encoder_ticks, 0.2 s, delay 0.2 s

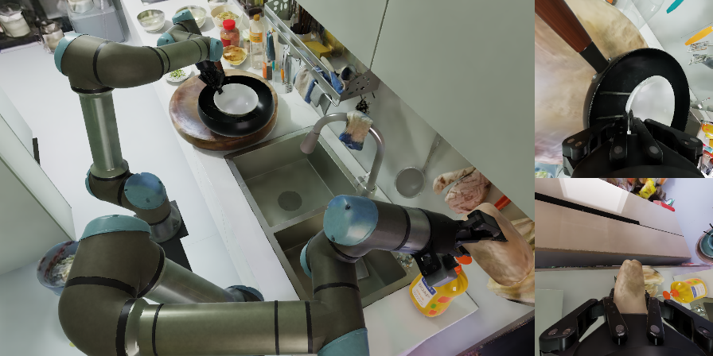R joints 65 -121 116 -153 -86 -92, 473 -414 738, 82 -41 -41, -37 18 -91, 54. L joints 133 -74 96 -109 -114 188, 439 662 370, 21 -37 -91, 46 -78 42, 5. Camera -28 -479 1334, 32 53 -79, 85 -52 0
2787,676,3373,312,1075,1006,54,3559,1207,3142,805,746,4188,5

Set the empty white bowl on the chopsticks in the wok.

2787,676,3373,312,1075,1006,20,3559,1214,3152,788,746,4188,0
